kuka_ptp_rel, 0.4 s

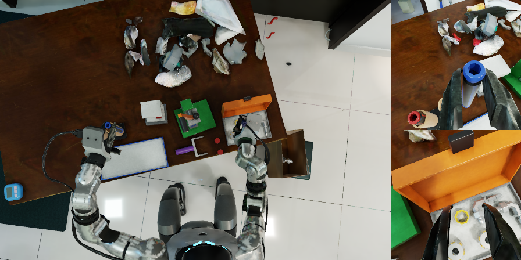R joints -39 -20 -8 -4 55 66 -48, 397 -179 115, 77 -14 -62, -24 -97 -8, 31. L joints -45 72 12 0 -70 69 -8, 379 248 305, 88 -23 -41, -25 -97 0, 18. Camera 261 5 1189, 10 -1 -99, -5 -100 0

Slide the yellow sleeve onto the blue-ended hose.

R: PTP_REL {A1 -1.12, A2 6.27, A3 -0.70, A4 4.33, A5 -1.54, A6 -2.59, A7 -7.48}
R: GRIP(31.1)
L: GRIP(0.0)
